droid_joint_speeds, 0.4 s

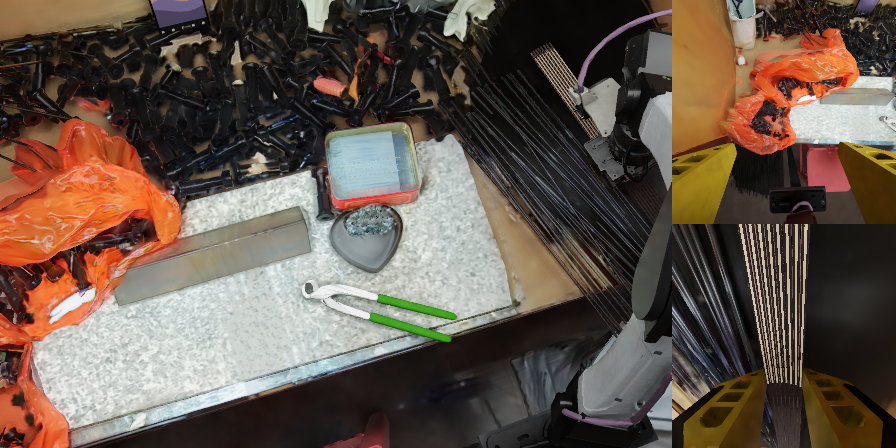R joints -30 108 71 -44 11 -40, 303 -509 47, 3 -24 -97, 14 -96 24, 31. L joints 12 77 99 -84 7 11, 276 336 324, 48 -2 -88, -2 -100 1, 94. Camera 51 -7 1048, 29 -10 -95, -34 -94 0

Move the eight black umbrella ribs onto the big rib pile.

[-0.01, 0.00, -0.01, 0.00, 0.00, -0.01, 0.74, 0.00, 0.00, 0.00, 0.00, 0.00, 0.00, 0.00]
